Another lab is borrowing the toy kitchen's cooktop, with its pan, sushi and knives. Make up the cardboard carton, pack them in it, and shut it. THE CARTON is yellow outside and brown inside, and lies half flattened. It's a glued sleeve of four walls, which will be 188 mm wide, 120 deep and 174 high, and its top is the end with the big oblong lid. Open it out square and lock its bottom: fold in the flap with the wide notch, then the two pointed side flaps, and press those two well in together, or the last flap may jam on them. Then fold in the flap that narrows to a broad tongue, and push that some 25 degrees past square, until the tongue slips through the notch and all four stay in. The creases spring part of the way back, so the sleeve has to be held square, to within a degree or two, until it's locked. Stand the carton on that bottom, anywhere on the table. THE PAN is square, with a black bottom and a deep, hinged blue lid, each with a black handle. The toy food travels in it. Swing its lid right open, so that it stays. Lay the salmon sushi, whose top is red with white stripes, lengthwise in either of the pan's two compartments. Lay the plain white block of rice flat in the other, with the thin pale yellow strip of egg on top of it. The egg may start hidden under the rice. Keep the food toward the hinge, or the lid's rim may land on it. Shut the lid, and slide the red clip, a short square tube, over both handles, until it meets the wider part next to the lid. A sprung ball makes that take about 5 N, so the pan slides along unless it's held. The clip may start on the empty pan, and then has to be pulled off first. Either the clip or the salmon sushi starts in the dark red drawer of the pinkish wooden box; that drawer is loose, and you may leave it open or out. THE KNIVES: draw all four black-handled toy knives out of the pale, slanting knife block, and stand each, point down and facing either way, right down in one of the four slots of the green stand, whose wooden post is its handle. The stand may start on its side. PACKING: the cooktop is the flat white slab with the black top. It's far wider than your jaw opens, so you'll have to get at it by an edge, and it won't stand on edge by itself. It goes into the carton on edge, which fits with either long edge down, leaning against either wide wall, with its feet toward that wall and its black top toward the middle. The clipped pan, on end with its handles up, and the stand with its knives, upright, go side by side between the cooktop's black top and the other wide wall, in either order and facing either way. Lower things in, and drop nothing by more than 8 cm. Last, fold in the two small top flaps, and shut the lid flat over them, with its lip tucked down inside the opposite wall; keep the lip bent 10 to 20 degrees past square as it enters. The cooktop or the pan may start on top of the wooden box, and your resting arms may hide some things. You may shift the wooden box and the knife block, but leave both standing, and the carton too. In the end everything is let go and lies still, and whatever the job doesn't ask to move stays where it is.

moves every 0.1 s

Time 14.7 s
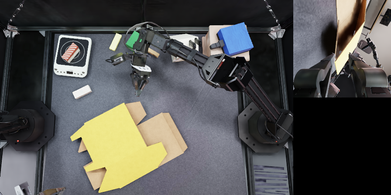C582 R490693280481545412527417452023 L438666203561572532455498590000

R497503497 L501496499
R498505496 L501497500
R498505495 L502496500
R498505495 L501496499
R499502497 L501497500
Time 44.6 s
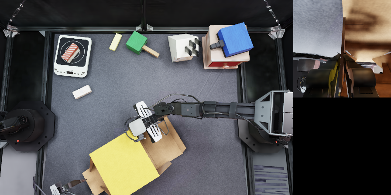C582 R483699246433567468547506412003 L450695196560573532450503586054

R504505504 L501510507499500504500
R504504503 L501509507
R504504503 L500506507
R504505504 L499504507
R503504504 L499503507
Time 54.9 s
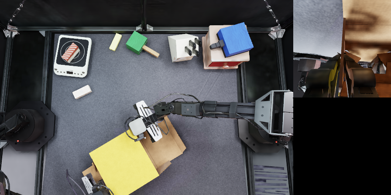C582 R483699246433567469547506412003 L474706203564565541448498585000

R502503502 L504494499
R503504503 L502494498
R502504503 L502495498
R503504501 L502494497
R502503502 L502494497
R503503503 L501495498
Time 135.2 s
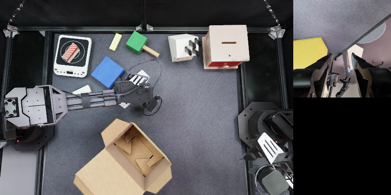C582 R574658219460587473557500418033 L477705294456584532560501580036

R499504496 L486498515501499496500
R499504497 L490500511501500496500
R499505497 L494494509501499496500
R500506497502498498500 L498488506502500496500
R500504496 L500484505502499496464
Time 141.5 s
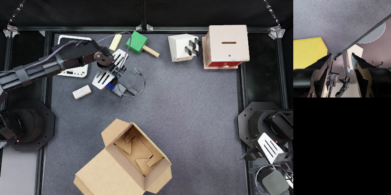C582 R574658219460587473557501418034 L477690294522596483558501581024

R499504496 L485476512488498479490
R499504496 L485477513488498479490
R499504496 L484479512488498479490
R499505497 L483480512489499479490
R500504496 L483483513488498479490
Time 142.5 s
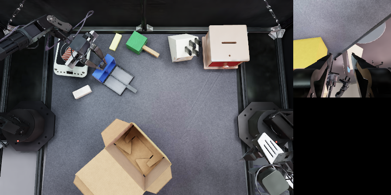C582 R574658219460587473557501418034 L462682306568557454557499582024

R499505497 L490492507491499486490
R499505496 L491494506493499488490
R499505496 L490495505493500488490
R500505497 L490494506493500487490
R499504497 L492495503496500491490
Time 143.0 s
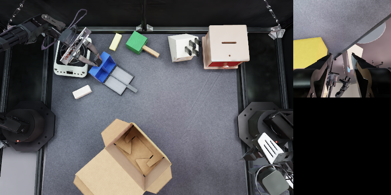C582 R574658219460587473557501418034 L458682309576539448556499583024

R499505496 L494495503497500492490
R499504496 L494496502497501492490
R499504496 L493495504496500491490
R499504497 L493496503496501491490
R499504497 L493496504496501491490
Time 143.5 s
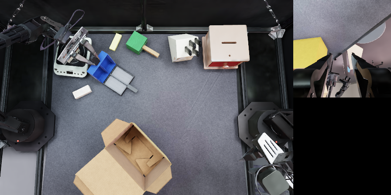C582 R574658219460587473557501418034 L455683311580527446556500583024

R499504496 L496495503498501494490
R499504496 L498495502500500497490
R499504497 L499494501
R499504496 L499494500
R499505497 L500494501
R500505496 L499494500
R499504496 L500494501
R499504497 L500494499
R499504496 L499494500
R499504496 L499494500
R499504497 L499494500
R499504496 L499494500
R499504496 L499494501
R499505496 L499494500
R499504497 L499495500
R500505497 L499495500
R499505497 L499495500
R499504497 L500494500
R499505496 L499495500
R500505497 L499494501
R500505497 L498494501
R500505496 L500495500
R499504496 L499494500
R499504496 L500494500
R499504496 L500494499
R499505497 L499494500
R499504496 L499495500
R499504497 L499494500
R499505497 L499494500501501498515
R499505497 L500494500501501498515
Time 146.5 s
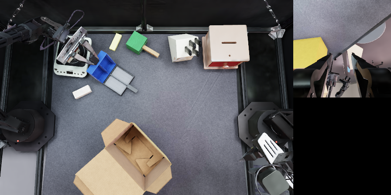C582 R574658219460587473557501418034 L454684311580524445556500583031

R499504496 L500494500501501498513
R499505496 L500493501
R499504496 L500492501
R499504496 L500493501
R499505497 L500493501
R499505497 L493482506
R499505496 L485472511
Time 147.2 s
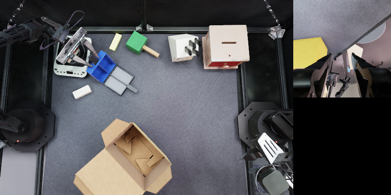C582 R574658219460587473557501418034 L453683311580523444557501582038

R500505497 L478459515502497501500
R499505496 L474449517504494503500
R499504496 L478455509505491508500
R499504496 L481464501506489513500
R499504496 L485476491505488516500
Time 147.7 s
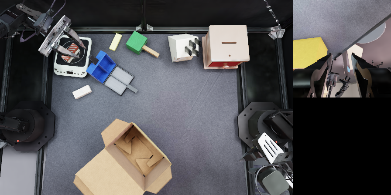C582 R574658219460587473557501418034 L445670315581535453548507588038

R499505497 L486483485504487517500
R499505496 L488490481503487517505
R499504496 L490493480503487517505
R500505496 L492498479503487517500
R499505496 L494501477503488517500
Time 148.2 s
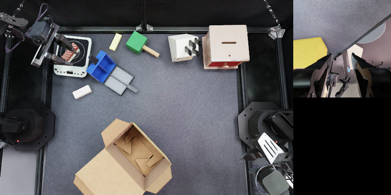C582 R574658219460587473557501418034 L440670308575559470525517595042

R499505496 L497504476503488517500
R499505497 L497507477503488517500
R499504497 L497510478503488516500
R499504497 L497512480503487516500
R499505497 L496514480503486516506
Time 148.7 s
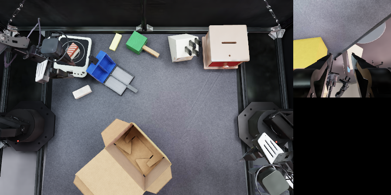C582 R574658219460587473557501418034 L438676299560579485499519598043

R499504497 L495515479504487516506
R499504496 L493518480504487515500
R499505497 L491520481504486515500
R499505497 L490522481504486515500
R499505497 L488523481505486515500
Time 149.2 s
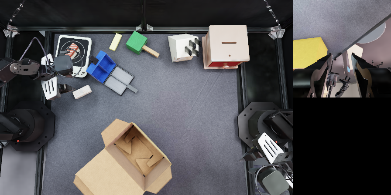C582 R574658219460587473557501418034 L434686290540592499472513595048

R499505496 L489524485506486515500
R499504496 L490522488506487513500
R499504496 L494514493505492509500
R499504497 L499512498504497504500
R499504496 L502512502502499502500
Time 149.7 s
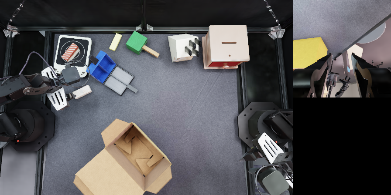C582 R574658219460587473557501418034 L431694286525596509457502590048

R499505497 L503514502
R499505496 L502513500500499501500
R499504496 L503510500
R499503496 L502510500
R499504497 L502509500501500501500
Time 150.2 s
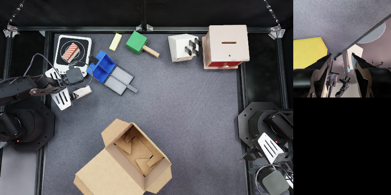C582 R574658219460587473557501418034 L432699287524597510455501589048

R499504497 L502509500
R499505497 L502508500
R499504497 L501504500
R499505496
R499504496
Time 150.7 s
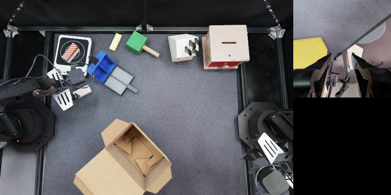C582 R574658219460587473557501418034 L433701287523597511455500589048

R499504496
R499505497
R499505497
R499505496
R499505496
R499504496
R499504497
R499505497
R499504497
R499504497
R500505496
R499504496
R499505497
R499504496
R499505496
R499504496
R499504497
R499504496
R499504497
R499504496
R499505496
R499505496
R499505497 L502511501
R499504497 L504522502499499500500
R500505496 L506528504
R499505496 L506529504
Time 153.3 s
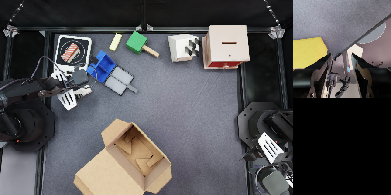C582 R574658219460587473557501418034 L434707288523597511454501589048

R499505496 L504520502
R499504497 L501510500
R499504497 L501503500500500501460
R499505497 L500502499500501501460
R499504496 L500502498499501501466
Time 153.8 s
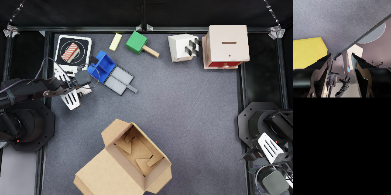C582 R574658219460587473557501418034 L435711289523597511454501589030

R499505496 L500501500500500500471
R498504497 L500501500500500500471
R499505497 L500501500500501500471
R499504496
R499505496
R499505497 L498487499
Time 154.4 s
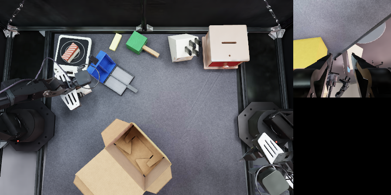C582 R574658219460587473557501418034 L435710288523597511454501589030

R499504496 L499470500
R499504496 L503463500500495500490
R499505496 L508462503501489499490
R499505497 L514470501501484499490
R499504496 L518475500502482499490
